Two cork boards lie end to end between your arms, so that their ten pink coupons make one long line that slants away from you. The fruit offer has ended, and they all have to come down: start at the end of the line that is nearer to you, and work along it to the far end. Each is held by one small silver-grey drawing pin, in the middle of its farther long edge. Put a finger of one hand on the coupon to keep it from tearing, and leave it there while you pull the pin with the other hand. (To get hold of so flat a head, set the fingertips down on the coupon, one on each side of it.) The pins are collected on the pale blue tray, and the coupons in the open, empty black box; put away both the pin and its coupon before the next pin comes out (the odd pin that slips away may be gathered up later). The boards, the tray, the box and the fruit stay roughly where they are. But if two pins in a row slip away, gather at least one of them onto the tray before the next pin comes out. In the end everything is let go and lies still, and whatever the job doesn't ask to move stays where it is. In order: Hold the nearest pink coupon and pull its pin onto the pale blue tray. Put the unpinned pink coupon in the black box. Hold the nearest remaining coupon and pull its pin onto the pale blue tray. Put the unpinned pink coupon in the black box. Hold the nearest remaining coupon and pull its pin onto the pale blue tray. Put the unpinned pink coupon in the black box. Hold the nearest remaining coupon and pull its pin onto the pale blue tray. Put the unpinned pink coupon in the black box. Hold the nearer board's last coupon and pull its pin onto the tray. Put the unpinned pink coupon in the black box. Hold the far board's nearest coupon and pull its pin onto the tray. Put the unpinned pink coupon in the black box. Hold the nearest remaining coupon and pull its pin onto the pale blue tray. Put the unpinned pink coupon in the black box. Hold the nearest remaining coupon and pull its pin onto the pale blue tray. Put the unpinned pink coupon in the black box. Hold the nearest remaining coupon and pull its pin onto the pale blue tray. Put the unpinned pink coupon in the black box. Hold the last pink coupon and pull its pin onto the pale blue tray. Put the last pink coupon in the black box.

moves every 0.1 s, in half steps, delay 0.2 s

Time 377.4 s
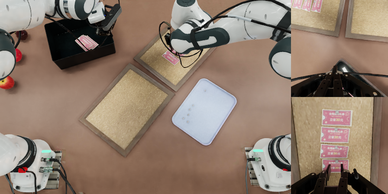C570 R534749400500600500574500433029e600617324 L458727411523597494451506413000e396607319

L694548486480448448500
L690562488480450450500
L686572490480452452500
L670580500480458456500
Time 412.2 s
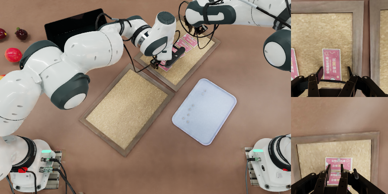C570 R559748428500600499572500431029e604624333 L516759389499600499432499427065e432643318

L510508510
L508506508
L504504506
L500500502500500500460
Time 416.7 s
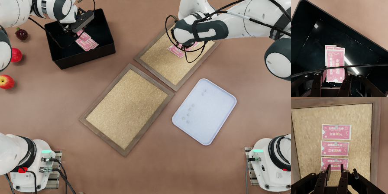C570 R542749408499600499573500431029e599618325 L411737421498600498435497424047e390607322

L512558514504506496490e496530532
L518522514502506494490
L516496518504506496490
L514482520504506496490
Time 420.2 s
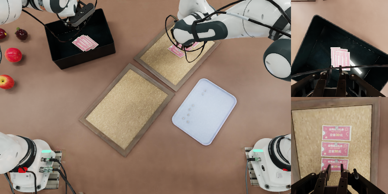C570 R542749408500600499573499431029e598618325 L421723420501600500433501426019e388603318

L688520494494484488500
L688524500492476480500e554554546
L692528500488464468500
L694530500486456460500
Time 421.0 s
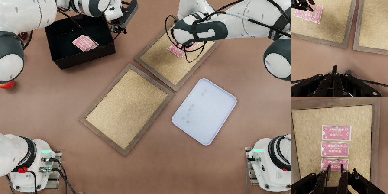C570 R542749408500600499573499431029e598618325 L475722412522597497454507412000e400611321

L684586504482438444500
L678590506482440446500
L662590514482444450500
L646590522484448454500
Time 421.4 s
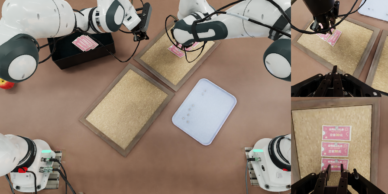C570 R542749408500600499573499431029e598618325 L502731409549587500483510402000e406619326

L618582530486454462500e532626558
L596576536488462468500e526624552
L566560536490472476500
L546548534492480484500
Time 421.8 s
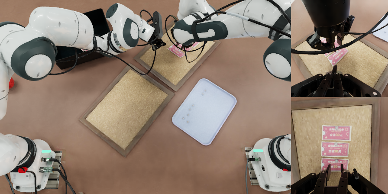C570 R542749408500600499573499431029e598618325 L524743408565575509508504400000e411633333

L526532528494486488500
L518522520494488492500
L512518514496490494500
L508518510496490496500
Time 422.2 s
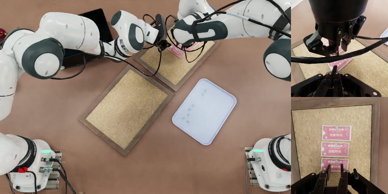C570 R542749408500600499573499431029e598618325 L529747411569572511513502401000e413641336

L508520508496492496500
L508522506496492496500
L508522504496494496500
L506518504
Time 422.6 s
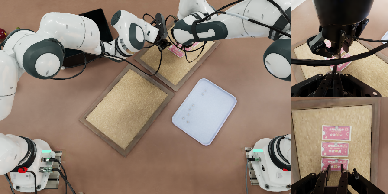C570 R542749408500600499573499431029e598618325 L529747412569571511515500401000e413643337

L506510504
L504502502
L504496502
L500494500
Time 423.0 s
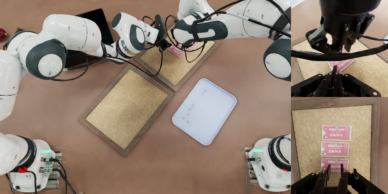C570 R542749408500600499573499431029e598618325 L530750412570570512518498402000e414645337

L498496498
L496498498
L496500498
L496500498
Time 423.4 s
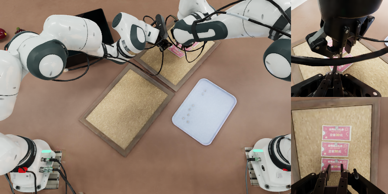C570 R542749408500600499573499431029e598619325 L531749413570570512517499402000e414645337

L496500498
L496500498
L496500498
R500516498500504500500 L500512498
R502532498500510500500 L506522500
R502546496500514500500 L512532502
R502556496502516502500 L518540504
R500552500502512502500 L518538506
R500542500502508502500 L518532508
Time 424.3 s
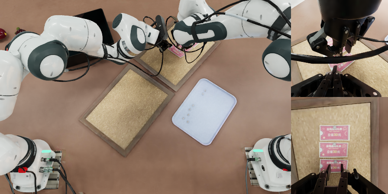C570 R542752408501600499570499428029e598620326 L531752412570571512517499401000e415647337

R498528502 L512524508
R498518504 L508518508
R498512504 L506512508
R496510504 L506510506
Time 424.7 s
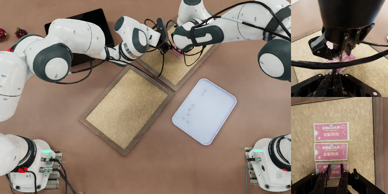C570 R543757407501600499568499427029e597622327 L532755412570571511517499401000e416649337

R496510504 L506508506
R498512504 L506510506
R498512504 L506510506
R498512504 L506510506
R498510504 L506508506
R496510504 L506508506
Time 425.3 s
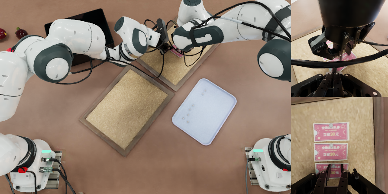C570 R543758407501600499568499427029e597622327 L532756412570571511517499401000e416650337

R498508502 L506508506
R496506500 L504508504
R496504500 L502508502
R498506498 L500508500
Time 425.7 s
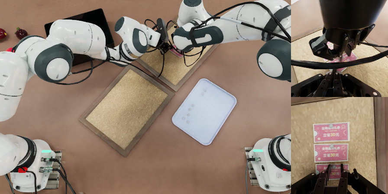C570 R543758408500600500567500426029e597623327 L532756413570570512517499402000e416651337

R498502498500500500471 L500508498
R498502498500500500471 L498506498
R498502498500500500472 L498506496
R500504496498498498488 L496506498
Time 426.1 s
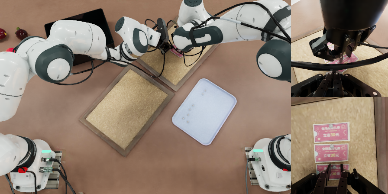C570 R542758408500600500567500426020e596623327 L533756413570570512517499402000e416652337

R502504494498498498491 L496506498
R502504494498498498491 L496506498
R502504494498498498491 L496506498
R502504494 L496506498
R502504494 L496506498
R502504494 L496506498
R502504494 L496506498
R502504494 L496506498
R502504494 L496506498
R502504494 L496506498
R502504494 L496506498
R502494494 L496506498
R500486496 L496506498
R500474496 L496506498
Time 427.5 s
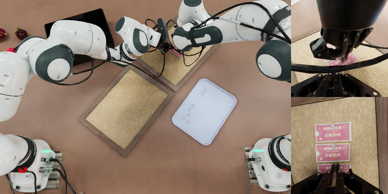C570 R542758408500600501567501426009e596623327 L533756413570570512517500401000e417652337

R500462498 L494506498
R502442494 L494506500
R504424490 L492506502
R528414448 L492506502
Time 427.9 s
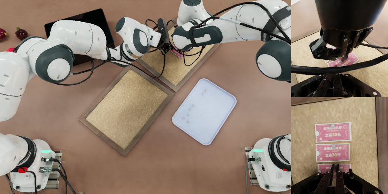C570 R542758408501600499567499426009e596622327 L533756412571570512517499401000e417652337

R552406408 L492506502
R578418366502488502491 L492506502
R594430346504478504491 L492506502
R602442342508464506491 L494498502
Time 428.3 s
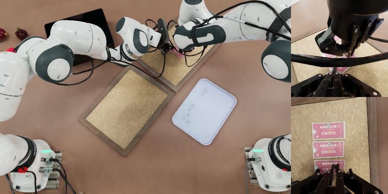C570 R546753399502600496568496427009e599616322 L533756412571570512517499401000e417652337

R604450340508454506491 L494492502
R602454340508442506491 L494478502
R598454344510436508491 L494466502
R596456350510432508491 L482458488500498502540
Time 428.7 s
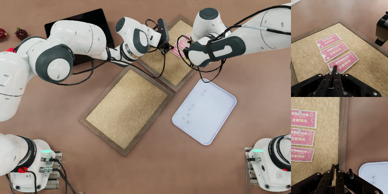C570 R560751376503600495582495442009e607603310 L533756412571570512517500401000e417652337

R596460356512432508491 L468452474500498502540
R584482380512436508491 L436446440502506510540
R570502404512442506491 L406440406502514516540
R546510442512454506491 L376442382504528528536
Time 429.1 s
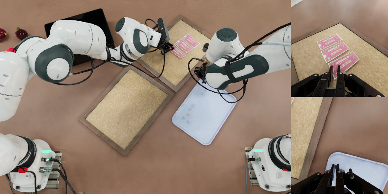C570 R573751353502600495596496473009e614595300 L532755412570570513517501401029e415648337

R526510472510466506491 L354446372506538538522
R510502496510478506491 L342454366510548550509
R500498510510486506491 L332460366512556558500
R496496516510492506491 L332462370514558564500
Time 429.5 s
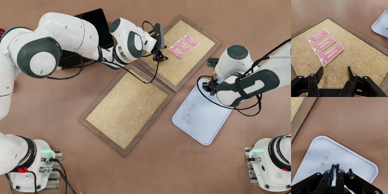C570 R579755343502600495600497492009e616594297 L520752397562579505499507400065e412634333

R496498516510494506491 L336460372514558566500
R496498516510496506491 L342458374516554564500
R496496514508496504491 L344456376516552560500
R496494514508496504520 L352458384514546554500
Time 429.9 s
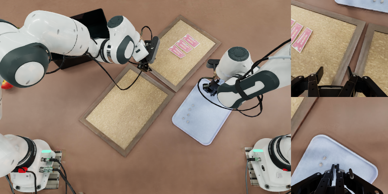C570 R579756344502600496600498493009e616594297 L501752380533594496461509408065e411618321

R496494514508496504520 L356460390512540548500
R494492516508498506520 L380460414508528536500
R494492516508498506510 L402462434506518526500
R494490518510498506500 L428464460504508516500
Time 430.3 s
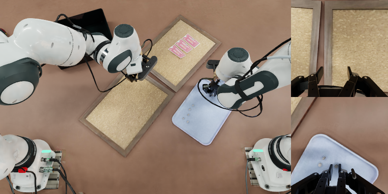C570 R579757343502600496600497494024e616594298 L487751367509600498438504421065e412609310

R494490516508498506500 L444466478502500510500
R494490516508496506500 L456468486500494506500
R494490514508496504500 L462468490500492504500
R496490512508498504500 L466468490500492502500
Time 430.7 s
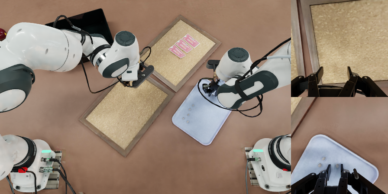C570 R579757344502600496600498494029e616594298 L481750362501600500431501427065e411606306

R498492506 L468468490500492502500
R500494500 L472468490500494502500
R500494498 L484468492
R500494498 L494474496
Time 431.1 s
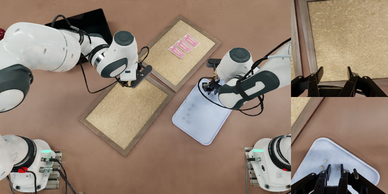C570 R579757346500600500600500496029e616594299 L478750361500600499433499426065e410605305

R500492498 L502484500
R500492500 L504496502
R500492500 L504506504
R500492500 L504510504
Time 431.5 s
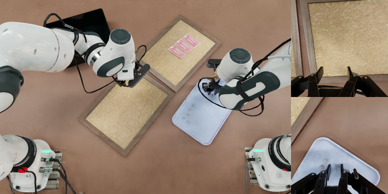C570 R579757345500600500600500495029e616594299 L476745360500600499434499425065e407602302

R500494500 L504510504
R500494498 L504508504
R502496498 L506508504
R502498496 L506508506
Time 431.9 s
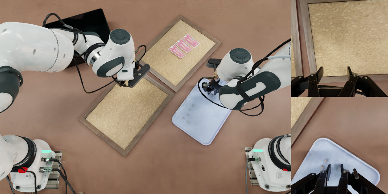C570 R579756346500600500600500495029e616594298 L475745360500600499434499425065e407602302

L506506506
L508504506
L508500508
L508498508
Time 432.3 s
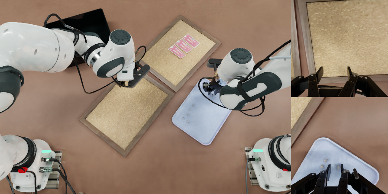C570 R579756345500600500600500495029e617594297 L475746359499600499434499425065e407602302

L506498506
L504500504
hold
hold
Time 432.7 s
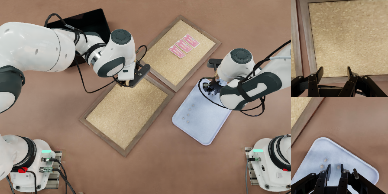C570 R579756345500600500600500495029e617594297 L476746360500600499434499425065e407602303

hold
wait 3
R498488504500494500481
R496476506500490500481
R480458532500476500482
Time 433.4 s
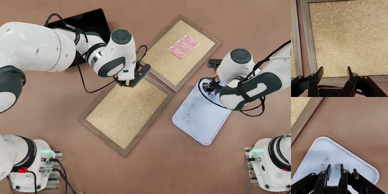C570 R579756345500600500600500495029e617594297 L476746360500600499434499425065e408603303

R466444558500464500500
R446452594500452502500
R434468616500444502500
R428490630498438502500
